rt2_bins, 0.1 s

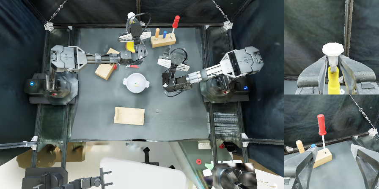R 145 -195 244, 95 -28 -15, -28 -96 -1, 59. L 282 33 288, 99 17 -1, 17 -99 -1, 16. Camera -266 -8 1058, 21 -1 -98, -1 -100 1

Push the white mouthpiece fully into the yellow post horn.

0 128 128 128 128 128 128 1 128 128 128 128 128 128 255
